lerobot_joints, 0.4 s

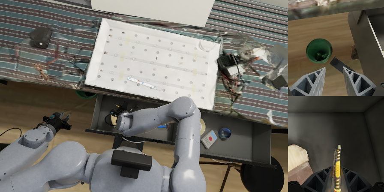R joints -20 -86 -41 -102 89 30 -53, 268 108 -120, 44 28 -85, 90 -20 40, 8. L joints 35 42 29 -136 -64 0 2, 156 371 10, 56 -8 -82, -14 -99 0, 24. Camera 147 26 1015, 19 -5 -98, 18 -98 8
{"right_j1.pos": -20.1, "right_j2.pos": -86.4, "right_j3.pos": -40.7, "right_j4.pos": -102.1, "right_j5.pos": 88.7, "right_j6.pos": 29.8, "right_j7.pos": -53.5, "right_grip.pos": 10, "left_j1.pos": 35.2, "left_j2.pos": 42.1, "left_j3.pos": 29.4, "left_j4.pos": -135.5, "left_j5.pos": -63.8, "left_j6.pos": 0.1, "left_j7.pos": 1.8, "left_grip.pos": 31}

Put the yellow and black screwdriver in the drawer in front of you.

{"right_j1.pos": -27.1, "right_j2.pos": -95.9, "right_j3.pos": -45.0, "right_j4.pos": -76.9, "right_j5.pos": 83.0, "right_j6.pos": 27.4, "right_j7.pos": -34.0, "right_grip.pos": 0, "left_j1.pos": 35.2, "left_j2.pos": 42.1, "left_j3.pos": 29.4, "left_j4.pos": -135.5, "left_j5.pos": -63.8, "left_j6.pos": 0.1, "left_j7.pos": 1.8, "left_grip.pos": 31}
